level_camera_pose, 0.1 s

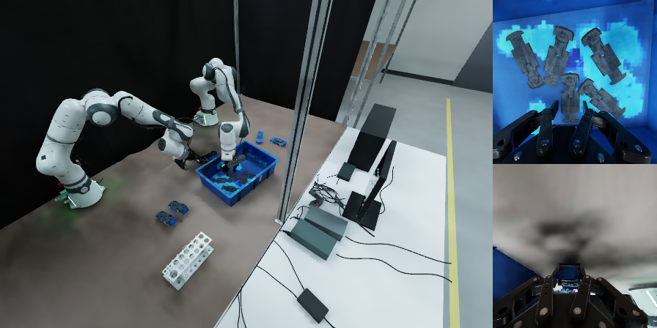R -296 982 1141, 52 72 46, -66 -1 76, 49. L -99 995 1028, 0 100 1, -76 1 -65, 56. Camera 1020, 0 67 75, 100 0 0
R426746535552572546434499576049 L475749507500600501424501435056

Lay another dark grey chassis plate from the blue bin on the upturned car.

R427747536552572546434500575010 L475748507500600501424500436056
